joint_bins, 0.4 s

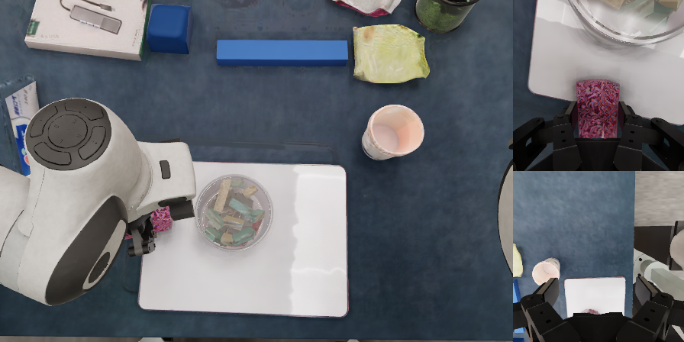R joints 0 -40 1 -153 0 112 44, 328 -251 306, -2 -1 -100, -100 -1 2, 85. L joints -4 5 -11 -164 5 168 10, 339 152 32, -1 1 -100, -97 -26 1, 46. Camera 192 -13 781, 28 2 -96, 6 -100 0

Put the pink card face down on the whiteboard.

128 128 128 128 128 128 128 255 127 102 120 119 105 112 141 137
